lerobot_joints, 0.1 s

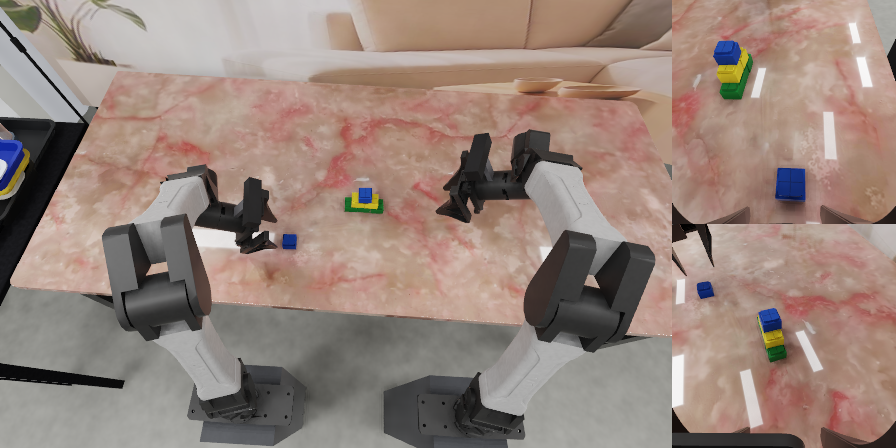R joints -10 113 90 -52 -54 -75, 426 -184 108, 28 77 -58, 95 -33 3, 63. L joints 16 110 72 -59 54 105, 348 204 51, 15 -79 -59, -99 -12 -10, 61. Camera -2 45 787, 46 2 -89, 5 -100 1
{"right_j1.pos": -10.2, "right_j2.pos": 113.1, "right_j3.pos": 89.5, "right_j4.pos": -52.0, "right_j5.pos": -53.7, "right_j6.pos": -74.7, "right_grip.pos": 85, "left_j1.pos": 15.8, "left_j2.pos": 110.1, "left_j3.pos": 72.5, "left_j4.pos": -58.7, "left_j5.pos": 53.7, "left_j6.pos": 104.9, "left_grip.pos": 83}

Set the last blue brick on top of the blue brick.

{"right_j1.pos": -10.2, "right_j2.pos": 113.1, "right_j3.pos": 89.6, "right_j4.pos": -52.0, "right_j5.pos": -53.7, "right_j6.pos": -74.7, "right_grip.pos": 85, "left_j1.pos": 14.5, "left_j2.pos": 111.3, "left_j3.pos": 73.6, "left_j4.pos": -58.9, "left_j5.pos": 53.7, "left_j6.pos": 104.5, "left_grip.pos": 84}
